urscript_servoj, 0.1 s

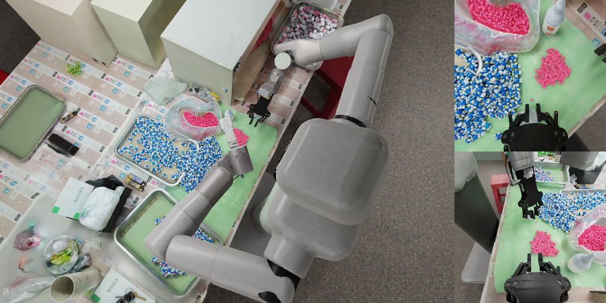R joints 49 83 -94 -94 45 -30 52, 258 -247 73, 1 85 -53, 100 -1 0, 15. L joints -73 12 103 -110 -134 26 69, 268 -79 44, 22 -21 -95, -68 -73 1, 15. Camera 147 189 1106, 14 -26 -96, -88 -48 0
servoj([0.8525, 1.4410, -1.6352, -1.6459, 0.7796, -0.5165, 0.9030]) # right
rq_move(200) # right
servoj([-1.2804, 0.2155, 1.8049, -1.9258, -2.3324, 0.4560, 1.1991]) # left
rq_move(201) # left

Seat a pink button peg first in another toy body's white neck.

rq_move(201) # right
servoj([-1.2859, 0.2123, 1.8057, -1.9199, -2.3348, 0.4604, 1.1978]) # left
rq_move(203) # left
